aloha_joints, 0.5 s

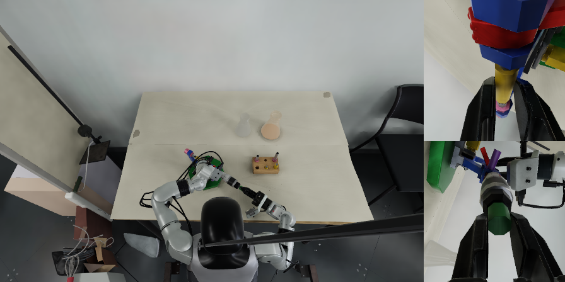R joints -2 -22 -22 -15 -96 -63 -24, 252 -101 102, 60 80 3, -33 21 92, 17. L joints -85 43 -77 -8 37 41 -70, 384 75 109, 64 12 -76, -67 57 -47, 15. Camera -96 17 1053, 53 1 -85, -3 -100 -3
[-1.491, 0.750, -1.348, -0.133, 0.645, 0.715, -1.225, 0.18, -0.031, -0.381, -0.385, -0.269, -1.670, -1.101, -0.420, 0.21]

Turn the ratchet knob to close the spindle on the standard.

[-1.491, 0.750, -1.348, -0.133, 0.645, 0.714, -1.224, 0.00, -0.026, -0.456, -0.220, -0.022, -0.613, -1.055, 0.381, 0.00]
